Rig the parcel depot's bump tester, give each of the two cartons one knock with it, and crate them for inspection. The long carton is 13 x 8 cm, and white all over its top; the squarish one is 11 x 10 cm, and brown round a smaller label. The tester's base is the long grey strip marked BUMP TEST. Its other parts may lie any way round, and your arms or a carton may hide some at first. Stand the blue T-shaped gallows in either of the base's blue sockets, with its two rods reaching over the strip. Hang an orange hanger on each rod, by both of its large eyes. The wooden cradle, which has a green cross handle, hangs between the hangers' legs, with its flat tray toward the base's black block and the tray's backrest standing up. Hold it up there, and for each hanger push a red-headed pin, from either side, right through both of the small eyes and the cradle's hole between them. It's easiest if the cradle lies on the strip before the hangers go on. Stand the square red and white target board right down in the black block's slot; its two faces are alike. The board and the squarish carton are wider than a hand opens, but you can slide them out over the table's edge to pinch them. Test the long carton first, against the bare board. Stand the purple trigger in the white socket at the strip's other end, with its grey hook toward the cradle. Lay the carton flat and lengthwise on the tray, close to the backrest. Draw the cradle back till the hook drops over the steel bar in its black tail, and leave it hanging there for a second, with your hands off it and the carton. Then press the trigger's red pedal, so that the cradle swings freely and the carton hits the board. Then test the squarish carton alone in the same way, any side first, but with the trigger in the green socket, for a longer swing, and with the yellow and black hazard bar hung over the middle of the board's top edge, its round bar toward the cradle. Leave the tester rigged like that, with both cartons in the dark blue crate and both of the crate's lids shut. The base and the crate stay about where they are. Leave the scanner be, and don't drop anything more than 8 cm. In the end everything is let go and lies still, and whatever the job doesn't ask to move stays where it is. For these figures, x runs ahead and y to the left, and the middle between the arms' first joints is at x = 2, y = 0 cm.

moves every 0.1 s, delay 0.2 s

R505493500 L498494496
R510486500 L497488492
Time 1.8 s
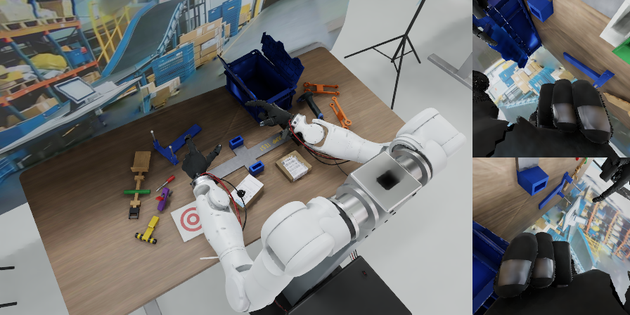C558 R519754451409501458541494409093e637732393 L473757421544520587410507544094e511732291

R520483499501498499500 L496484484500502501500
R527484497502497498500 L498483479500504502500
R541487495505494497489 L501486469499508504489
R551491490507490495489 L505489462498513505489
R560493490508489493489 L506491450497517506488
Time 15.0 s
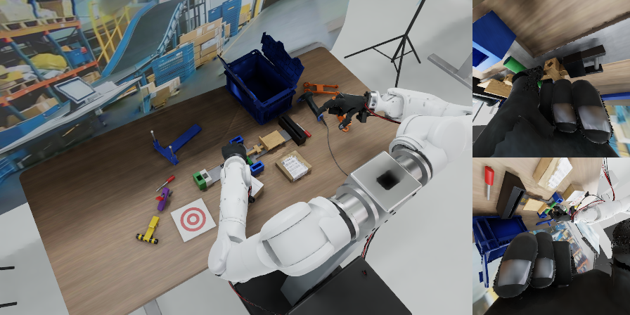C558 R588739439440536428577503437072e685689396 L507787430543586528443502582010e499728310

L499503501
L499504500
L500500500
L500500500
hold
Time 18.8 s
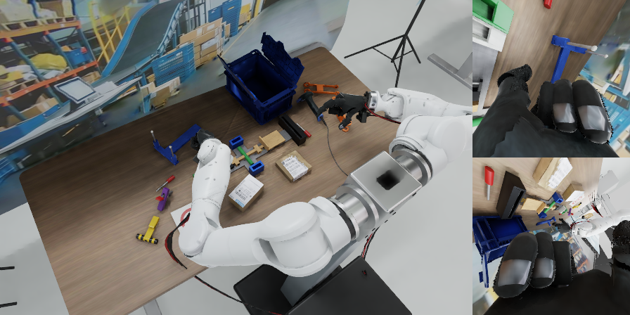C558 R588739439440536428577503437072e685689396 L464772429465594499477492597037e480712317

L467497501493507520500
L473497501494506517500
L481502502496504511500
L486507502497503507500
L490510501499502503500
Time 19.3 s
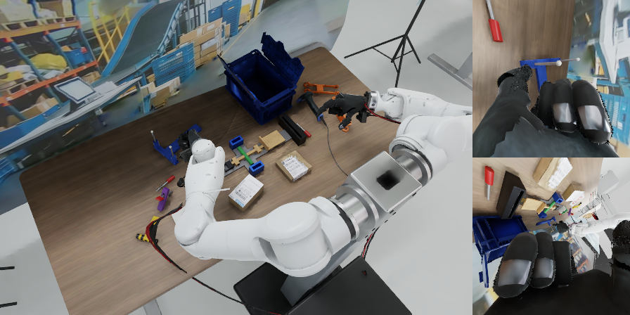C558 R588739439440536428577503437072e685689396 L447771429433574495491499600037e478707322

L493511501
L496507500
L500503500
hold
hold
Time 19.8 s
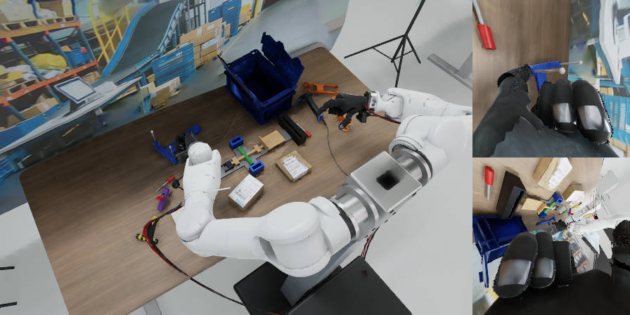C558 R588739439440536428577503437072e685689396 L443774429430571496493500600037e479708324

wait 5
L496512500
L491523500499500501500
L490525497
L492521498
L493516499
L495513499
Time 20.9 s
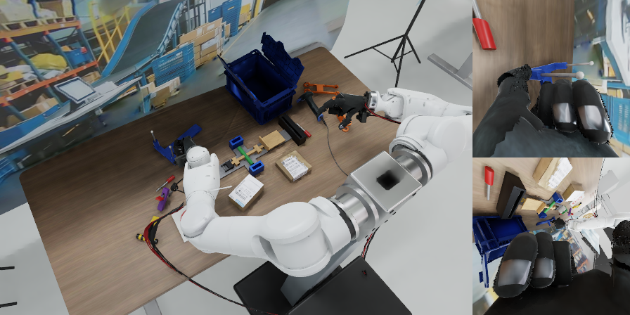C558 R588739439440536428577503437072e685689396 L440781429430571496494500600037e481709326

L497507499500500500469
L499502499500500500469
L499500500500500500492
L499500500500500500494
L500500500500500500494
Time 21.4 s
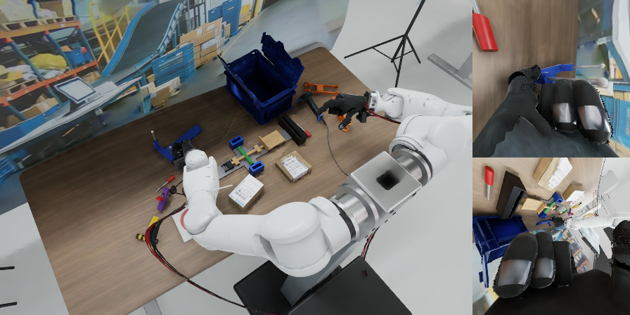C558 R588739439440536428577503437072e685689396 L438786429430571495494500600017e483711328

L500499500500500500494
L500488500
L500477500
L498469501
L497467502
L497480502
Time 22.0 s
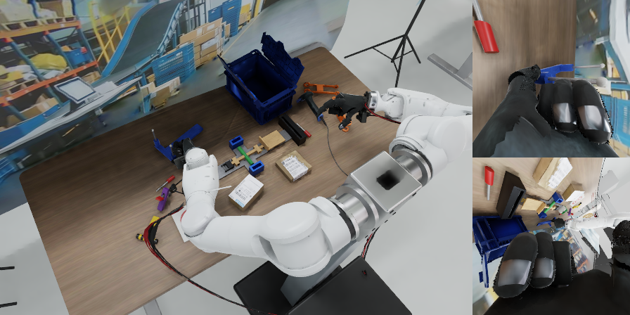C558 R588739439440536428577503437072e685689396 L439782428430571495494501600018e481709327

L497491502
L498498500
L498498500
L498498500
L498498500
L499498500
hold
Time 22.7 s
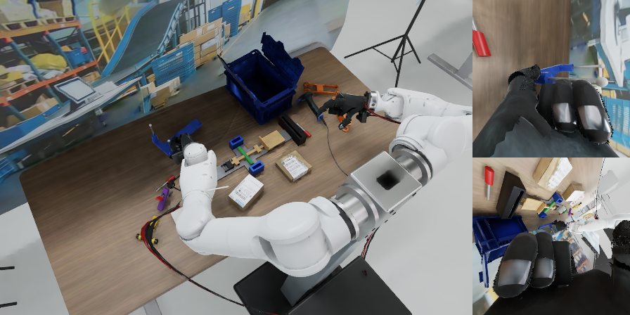C558 R588739439440536428577503437072e685689396 L439776429430571495494501600018e478707324

hold
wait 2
L502499501501498497490
L504498501503497494490
L510496503506496487490
L515497502507494481490
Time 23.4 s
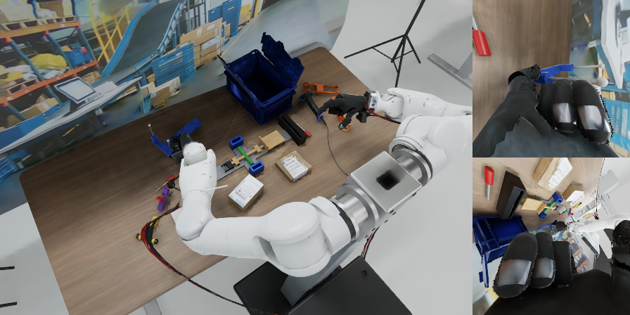C558 R588739439440536428577503437072e685689396 L439775429432573495492499600018e478707324

L516495502508492478490
L517494503509491477490
L516494503510491477490
L516494502510491477490
L516494502509491477490
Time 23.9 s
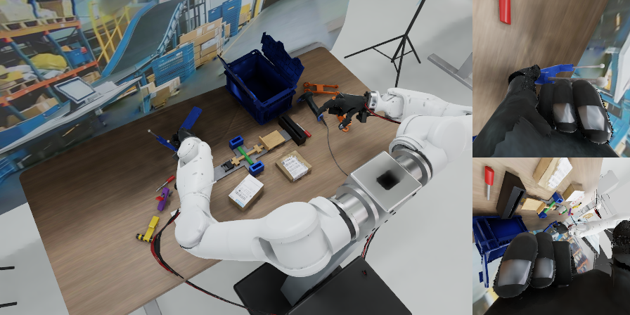C558 R588739439440536428577503437072e685689396 L447772431464593500477491597018e478709321

L516494503509491476490
L515494503509490476490
L516494503509490477490
L517493503509490477490
L517493503509490476490
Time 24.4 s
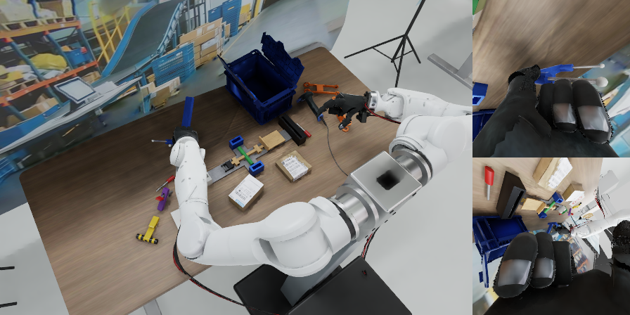C558 R588739439440536428577503437072e685689396 L455768432506599515455489589018e480712317

L516492503508490476490
L515492503507489476490
L515491503507489476490
L515491503507489477490
L514491503507488477490
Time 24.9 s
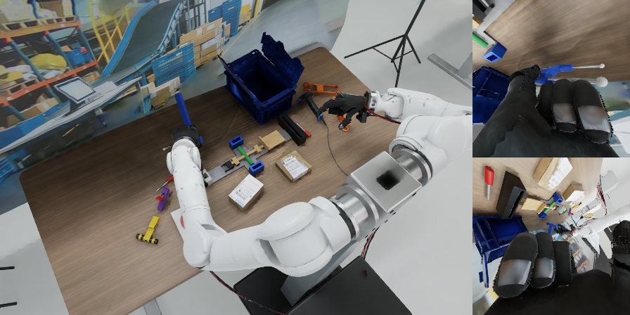C558 R588739439440536428577503437072e685689396 L462763434542584534436501577018e484717314

L514490503507488476490
L514490503506489475490
L513489503505489475490
L512489503504489476490
L513489502504489476490
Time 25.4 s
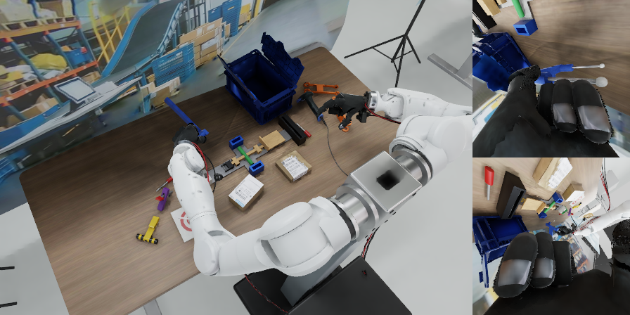C558 R588739439440536428577503437072e685689396 L468756436564555554426524563018e491723312

L513489502503489475490
L513489502503490474490
L512489502503490475490
L512490501502490475490
L512489501502491474490
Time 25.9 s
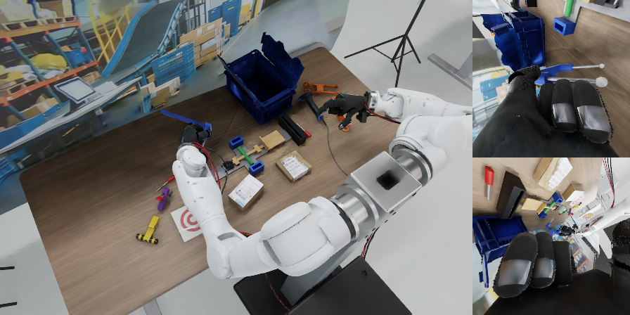C558 R588739439440536428577503437072e685689396 L473750437569523569431550552017e498728312

L511489501501491474490
L511489501501492474490
L512487501501493474490
L511487501500494473490
L512487501501494473490
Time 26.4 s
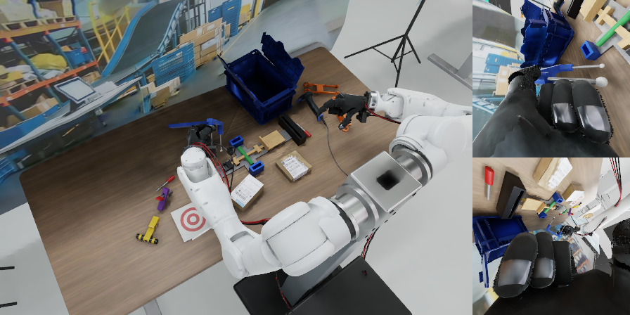C558 R588739439440536428577503437072e685689396 L478744438559491580454578543017e509732315

L512487500501495473490
L513487500500496473490
L511486500500497473490
L513485500501498472490
L512485500500498472490
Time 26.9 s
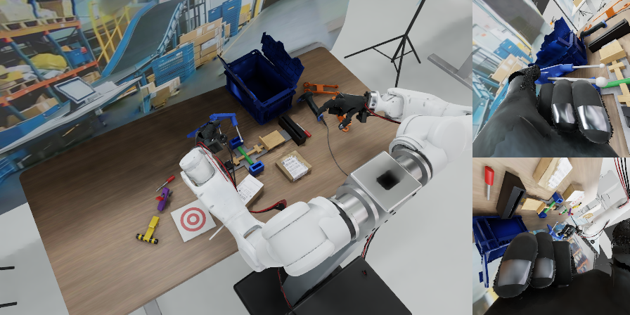C558 R588739439440536428577503437072e685689396 L484738437540467585493592539017e520735321

L514489499499500475490
L516492498498502473490e480500480
L518491498498502471490e489500487
L515494498498502474490
L514496498499502479490
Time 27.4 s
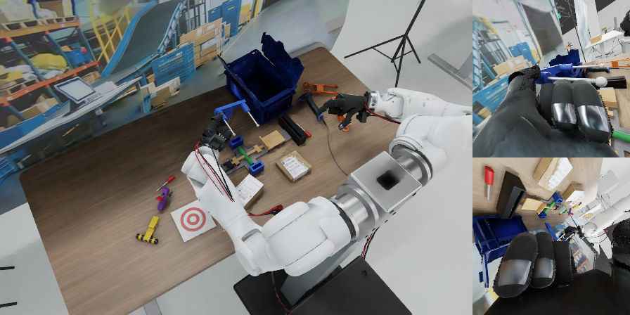C558 R588739439440536428577503437072e685689396 L489728438515450585539582542017e518735317

L509503500500500487490
L505510500500500492490e493500490
L503514500500500495490e484499486
L503519499
L503513499
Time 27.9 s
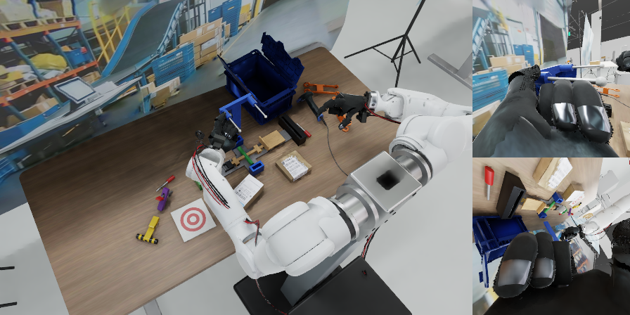C558 R588739439440536428577503437072e685689396 L493727437501447585561568542017e518735315

L502506500e496499496
L502503500
L502502500
L502501500
L502501500
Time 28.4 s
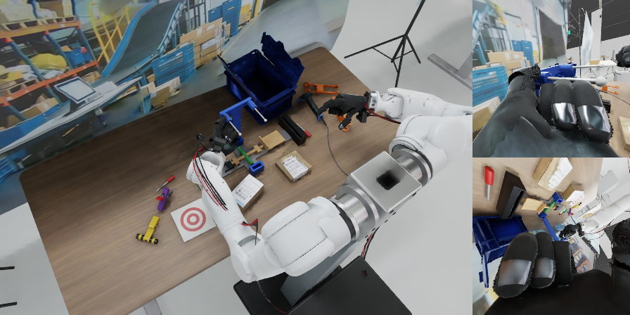C558 R588739439440536428577503437072e685689396 L494731437502448585561568540017e515735312

hold
L501503498500500501490
L501505497501499502490
L500508497e485497488
L501508499e480495488
L501511499
L501507500
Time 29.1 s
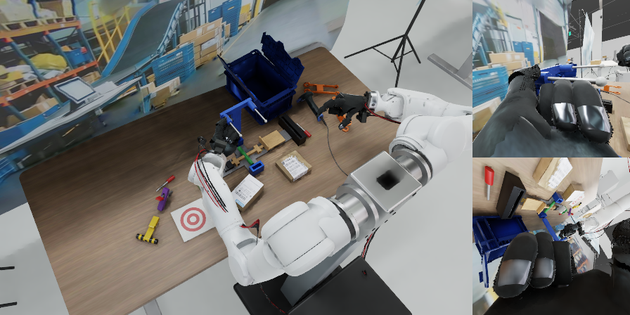C558 R588739439440536428577503437072e685689396 L494732437501446584560568543017e513734310

L500507500
L500507500e485495495
L500507500e483494494
L500508500
L500507500
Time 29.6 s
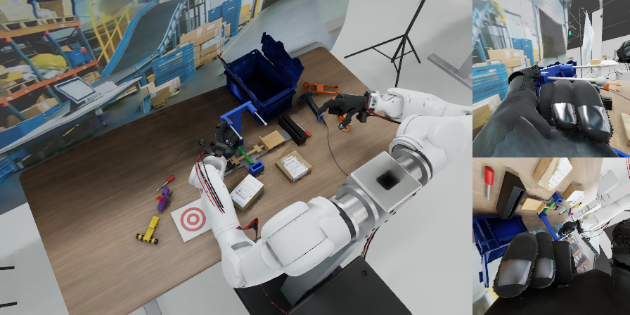C558 R588739439440536428577503437072e685689396 L494736437501447585560568542017e508733307

L499507500
L499508500e491496499
L499507500e490496498
L500507500
L500508500
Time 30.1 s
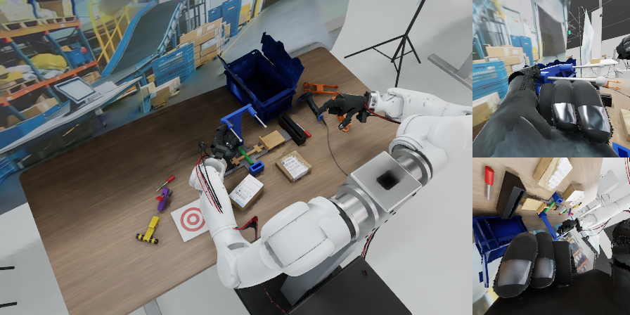C558 R588739439440536428577503437072e685689396 L494740436501447585560568542017e505731307

L500509500
L500509500
L500508500
L500507500e495498500
L500500500500500500490
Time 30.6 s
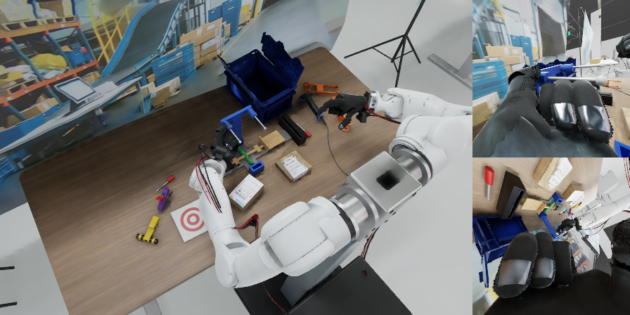C558 R588739439440536428577503437072e685689396 L494742436501446584560568543017e504731307

L500500500
hold
hold
L500501500500500500529
L500501500500500500529
L500501500500500500517
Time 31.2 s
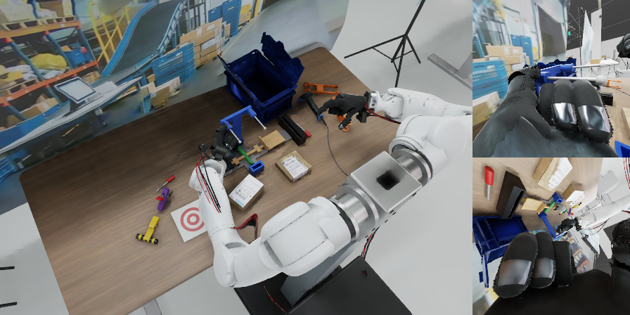C558 R588739439440536428577503437072e685689396 L494742437501446584560568543020e503730307

hold
hold
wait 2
L500501498
L500502496
L500510484
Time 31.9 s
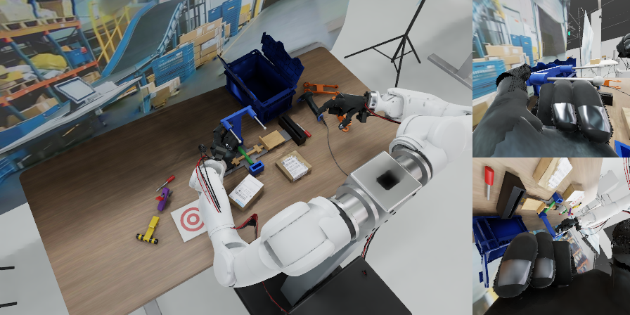C558 R588739439440536428577503437072e685689396 L494742437501446584560567543039e503730306

L500516474
L499520470
L499519470
L499511482
L499505494
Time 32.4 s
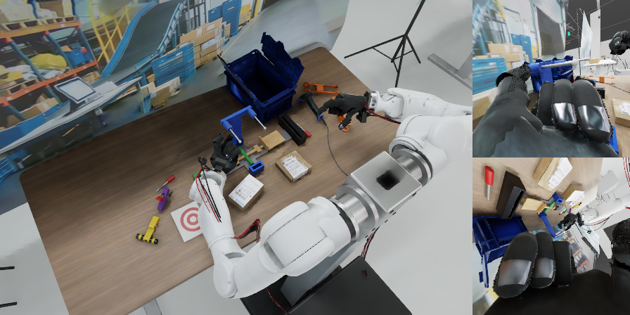C558 R588739439440536428577503437072e685689396 L494747428501445584560567543039e503730300

hold
hold
Re499512490
Re497524482
R499497502e495529479
R499498501e492531479
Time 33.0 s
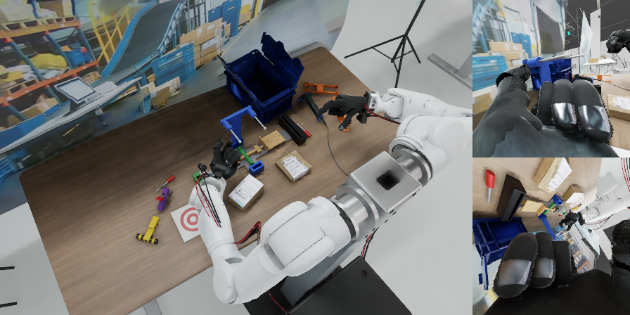C558 R588740438441536428578502437072e685692394 L494750424501446584560568543039e503730296

R499498501e488534477
R499498501e489529481
hold
hold
R500501498
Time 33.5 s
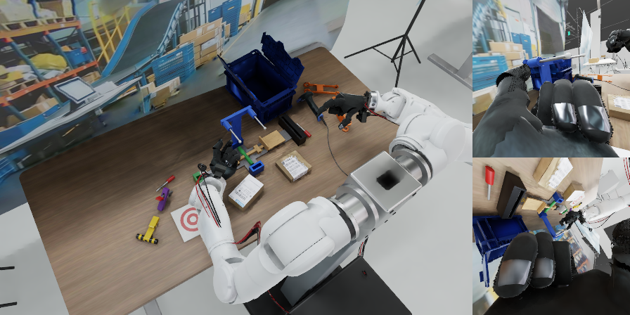C558 R588739439440536429577503436072e682702387 L493750424501446584560568543039e503730296

hold
hold
R503502503502501497500
R507504508503502495500
R517508517506503490496
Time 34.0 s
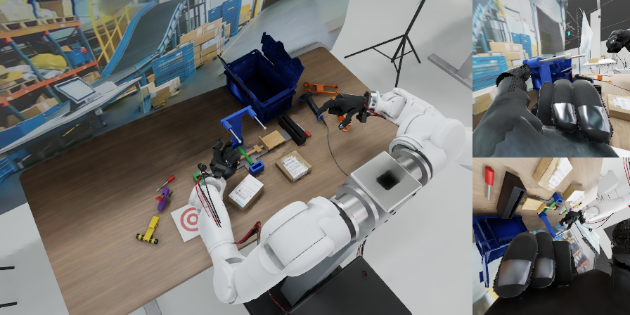C558 R588740439440537429577502436072e681704386 L493750424501446584560568543039e503730296

R524513525508504485500
R532515535511506482495
R537517539513507479500
R539517542514508478495e506487506
R538516541514508478500e505487507
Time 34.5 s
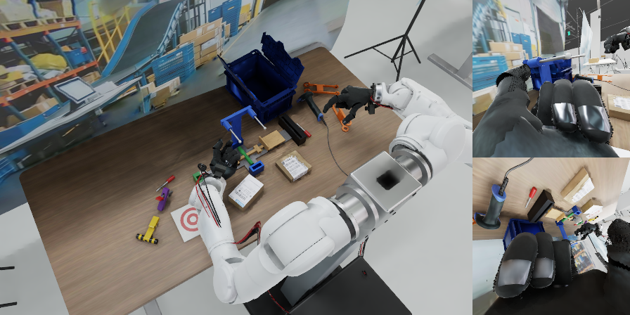C558 R599745451447561440572495431065e683701387 L493750424501446584560568543039e503730296

R534517537513507478500
R530517534513507478500
R521516528513508478495
R512515523513507479495
R503517516513506479500
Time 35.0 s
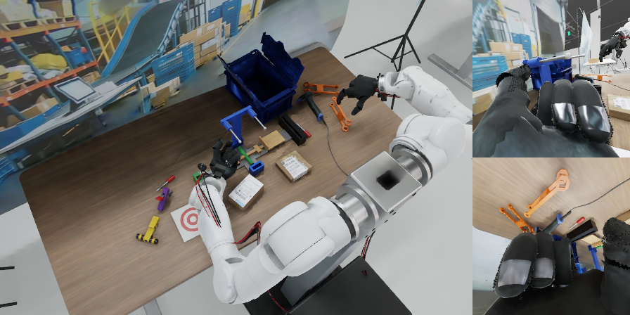C558 R617754472473590467557487419058e684697390 L493750424501446584560568543039e503730296

R498518513513506478500
R492518508513506478500
R489518506513506479500
R485519503512505479500
R484519503512506479500
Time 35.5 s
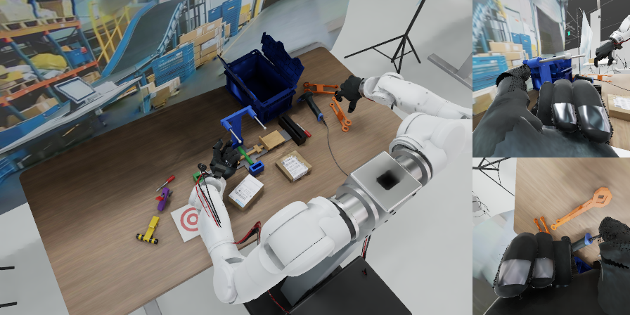C558 R619763482511599494541491409054e681696396 L493750424501446584560568543039e503730296

R483517503511506482500
R484517502509505485500
R491516503506504490500
R496517501503503493500
R503515501502502496500
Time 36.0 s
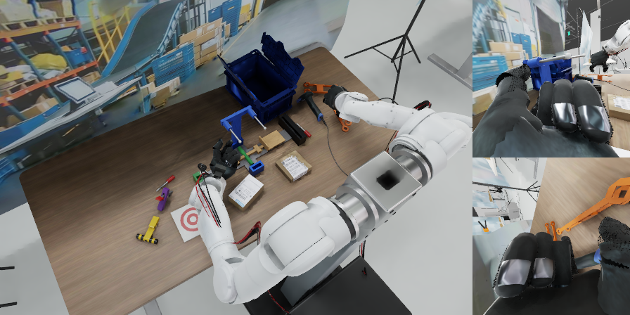C558 R613771485544589513530499405054e670707404 L493750424501446584560568543039e503730296

R505514500
R505508500
R503504498
R500502498
R500502498
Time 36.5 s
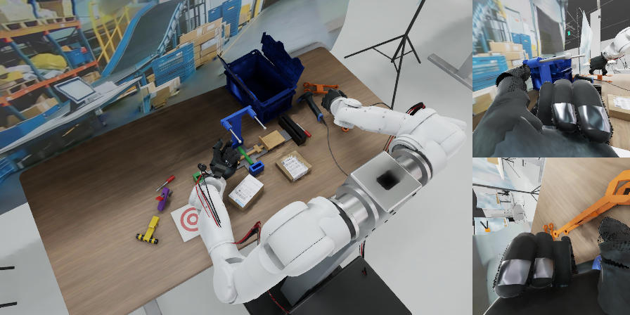C558 R614776486548586515528500404054e666711404 L493750424501446584560568543039e503730296

R500502498
R501502498
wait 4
R505510501
R510520502499501501500
R513522501
R511519501
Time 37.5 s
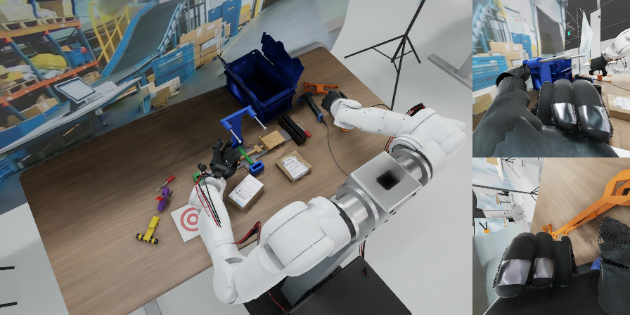C558 R615779486548587514528500404054e666712403 L493750424501446584560568543039e503730296

R508514502
R506512501
R503506501500501500462
R501502500500500500462
R500499500500500500488
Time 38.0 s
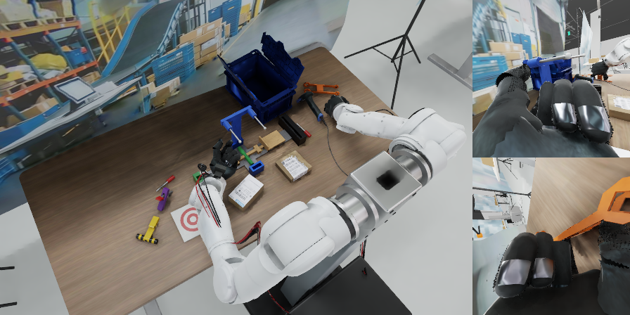C558 R620787487548587513526499404041e665713402 L493750424501446584560568543039e503730296

R500499500500500500494
R500499501500500500494
R499499501500500500494
R500485501500500500504
R500472501
R499465502
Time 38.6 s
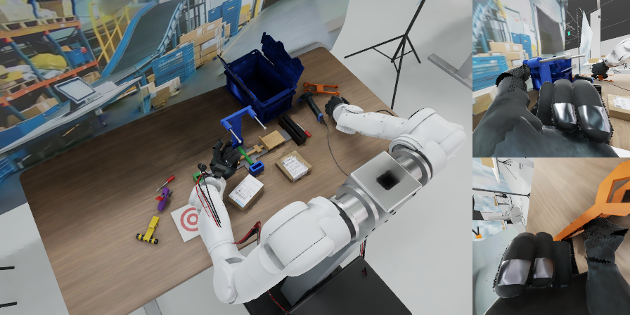C558 R620786486548587512526499403025e666713402 L493750424501446584560568543039e503730296

R499466500
R499479500
R499493501
hold
hold
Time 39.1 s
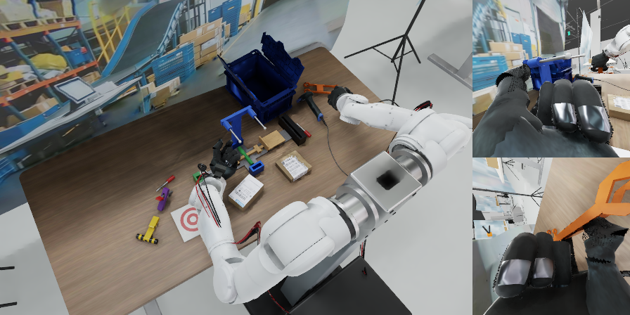C558 R620773487548587513526500403025e670708404 L493750424501446584560568543039e503730296

hold
R496496499501497499500 L500499497501500503500
R492491498501495498500 L499499494502500506500
R481480496503489496500 L497499487504501513507
R473471495506485494500 L496499481507503519507
R463461494507480492500 L495498477508503523508
R457455493508476491500 L495499476508503524506
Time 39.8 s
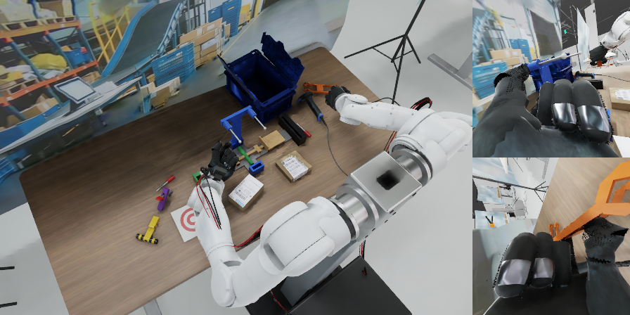C558 R615767486550584521537501407025e671705405 L493749420510442580550573547043e501728293

R454450493509475492500 L496498475508503524507
R454451492508475491500 L495498475508503525506
R455451492509475491500 L495498475509503525507
R455451492509475492500 L495498475509503524505
R456458488508476491500 L495498475508503524506
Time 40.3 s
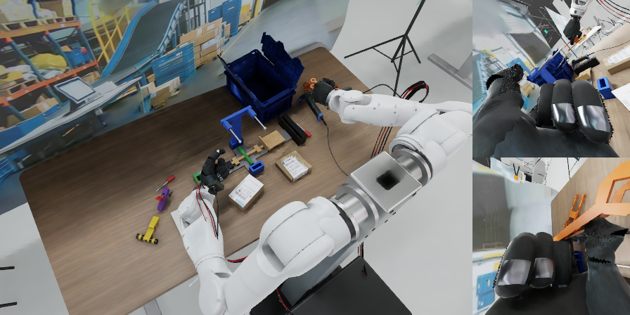C558 R593745482548570554573503432025e672699410 L490747408542441569517580558054e495722284

R457462485509476490500 L494497475508502525505
R457470479509476489500 L494496475509502525505
R458474475509477489500 L494497475509503524500
R458481471508477488500 L494497475508503524500
R459484469509477488500 L494497476508502525500
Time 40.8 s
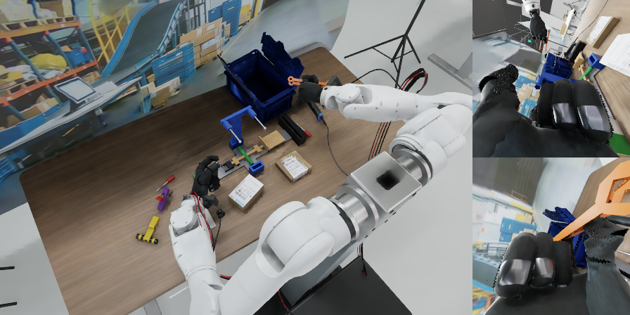C558 R571726474529551581595493470025e669696415 L487745396570456557484568571062e491714275

R459487467508477488500 L494497476509502525500e500487484
R459489466508477487500 L494497475509503524500e501487484
R461490466509477487500 L492496475509502524505
R463493466509478487500e478488521 L493496476509502524505
R467497466510478487500e477485522 L494496476509502524500
